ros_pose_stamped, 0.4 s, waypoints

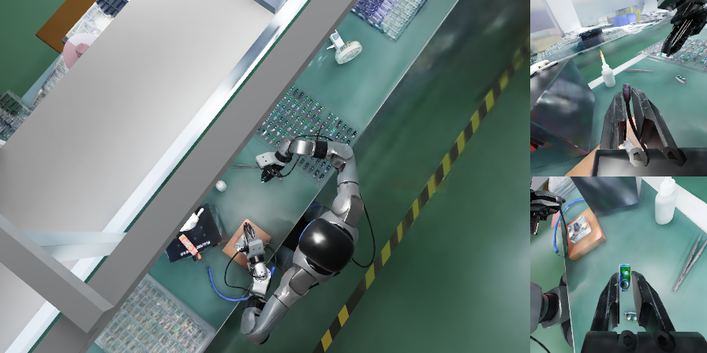R 288 -80 97, 6 78 -62, 86 -36 -37, 12. L 234 98 122, 80 -57 -19, -60 -79 -16, 8. Camera 164 82 1460, 9 -12 -99, -80 -60 0
right_pose: {position: {x: 0.2884, y: -0.0804, z: 0.0965}, orientation: {x: -0.788, y: -0.434, z: -0.240, w: 0.365}}
right_gripper: {position: 0.0123}
left_pose: {position: {x: 0.2341, y: 0.0977, z: 0.1221}, orientation: {x: 0.712, y: -0.295, z: 0.621, w: 0.143}}
left_gripper: {position: 0.0078}

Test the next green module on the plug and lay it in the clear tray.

right_pose: {position: {x: 0.2881, y: -0.1335, z: 0.0826}, orientation: {x: -0.771, y: -0.522, z: -0.226, w: 0.285}}
right_gripper: {position: 0.0000}
left_pose: {position: {x: 0.2308, y: 0.1051, z: 0.1169}, orientation: {x: 0.652, y: -0.444, z: 0.609, w: 0.085}}
left_gripper: {position: 0.0000}
